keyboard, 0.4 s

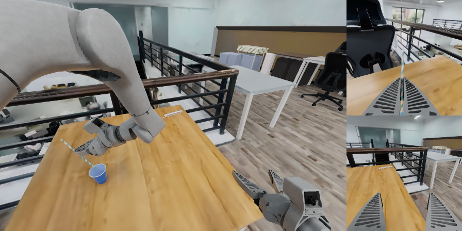R 279 439 303, -1 36 93, 100 -1 2, 118. L -409 453 419, -88 47 7, 8 -1 100, 4. Base. Camera 656, 0 54 84, 100 0 0

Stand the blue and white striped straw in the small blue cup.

R> x1 L> d12 f51 x1
